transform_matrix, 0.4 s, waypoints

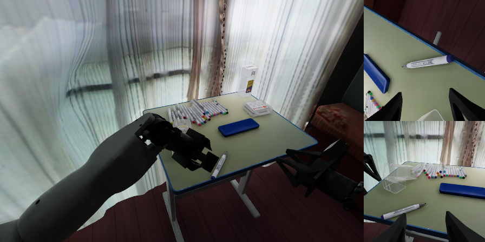R 486 -221 156, 82 56 -9, 57 -82 0, 45. L 535 -6 105, 25 -62 -75, -57 53 -62, 54. Base. Camera 154 61 536, 80 0 -60, 0 -100 -1
right matrix: 0.074 0.566 0.821 0.486 0.048 -0.824 0.564 -0.221 0.996 -0.002 -0.088 0.156; gripper: 0.045
left matrix: -0.782 -0.573 0.246 0.535 -0.582 0.531 -0.616 -0.006 0.222 -0.624 -0.749 0.105; gripper: 0.054
base: 0.000 0.000 0.000

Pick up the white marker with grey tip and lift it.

right matrix: 0.075 0.565 0.822 0.486 0.048 -0.825 0.563 -0.221 0.996 -0.003 -0.089 0.156
left matrix: -0.879 -0.445 0.172 0.540 -0.474 0.775 -0.417 -0.022 0.052 -0.448 -0.892 0.103; gripper: 0.049
base: 0.000 0.000 -0.001
